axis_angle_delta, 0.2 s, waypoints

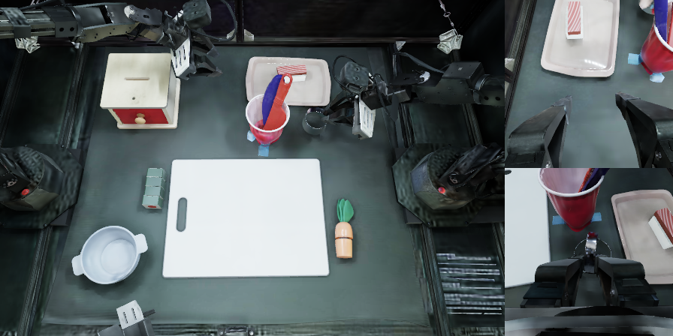R 145 -206 91, 12 71 -69, 99 -17 -1, 10. L 268 50 124, 10 -73 -68, -99 -15 2, 45. Camera -241 -26 766, 36 -1 -93, 0 -100 1

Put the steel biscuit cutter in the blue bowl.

right position: -5.4 2.7 2.1; rotation: -0.09 -0.19 0.98 5.6; gripper: 0.0
left position: -6.4 0.5 3.9; rotation: 0.58 -0.52 0.63 0.8; gripper: 4.0
